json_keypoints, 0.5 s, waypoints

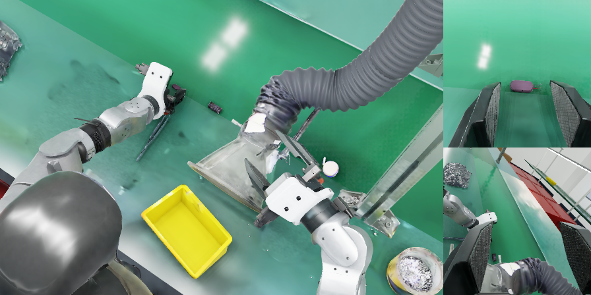R 291 -102 344, 37 93 -2, 79 -30 53, 56. L 464 213 18, 85 6 -52, 9 -100 3, 42. Camera 14 -213 964, 36 24 -90, 55 -83 0
{"right": {"points": [246.8, -213.4, 346.3, 261.0, -90.3, 324.0, 320.9, -113.3, 364.6]}, "left": {"points": [362.1, 205.0, 80.7, 467.1, 182.1, 19.2, 461.5, 243.4, 17.5]}}

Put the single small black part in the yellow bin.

{"right": {"points": [246.8, -213.2, 346.4, 261.1, -90.1, 324.2, 320.9, -113.1, 364.6]}, "left": {"points": [366.9, 209.5, 68.9, 471.3, 185.5, 6.4, 467.3, 247.6, 6.8]}}
